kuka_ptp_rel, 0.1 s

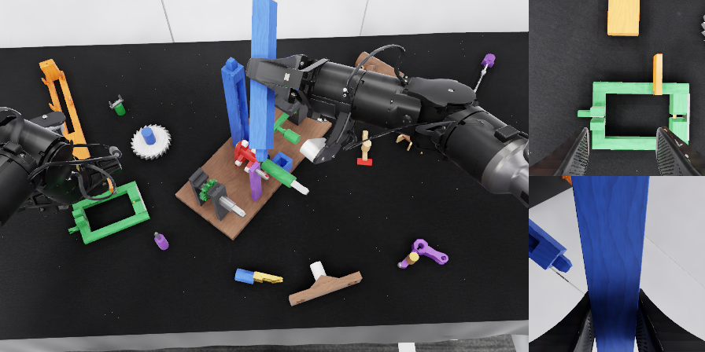R joints 22 90 -67 -80 -37 -60, 372 -7 281, 49 86 -17, -49 43 76, 24. L joints -17 82 -60 17 60 -48, 300 277 111, 25 18 -95, 42 -90 -6, 46. Camera 2 -3 704, 47 0 -88, -4 -100 -2

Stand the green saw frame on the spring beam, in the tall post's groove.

R: GRIP(0.0)
L: PTP_REL {A1 1.28, A2 0.20, A3 -0.30, A4 -1.46, A5 0.51, A6 -1.86}
L: GRIP(46.7)
